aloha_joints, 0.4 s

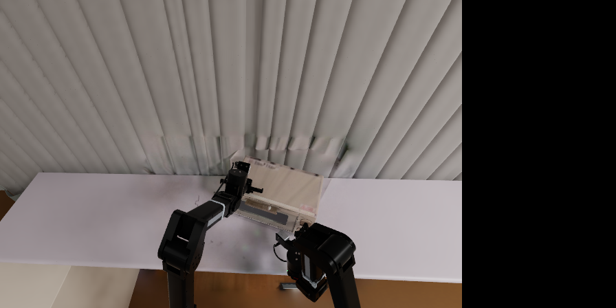R joints 38 118 14 95 59 -89, 323 -180 151, 93 -36 -11, -15 -10 -98, 13. L joints -26 108 69 9 -5 -1, 501 46 215, 80 -27 -53, 32 95 0, 0. Camera -94 71 1005, 69 4 -73, 2 -100 -3
[-0.449, 1.886, 1.206, 0.157, -0.083, -0.014, 0.00, 0.669, 2.062, 0.238, 1.656, 1.038, -1.549, 0.16]

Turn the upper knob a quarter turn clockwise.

[-0.448, 1.889, 1.198, 0.134, -0.082, -0.017, 0.00, 0.666, 2.035, 0.234, 1.618, 1.033, -0.582, 0.07]
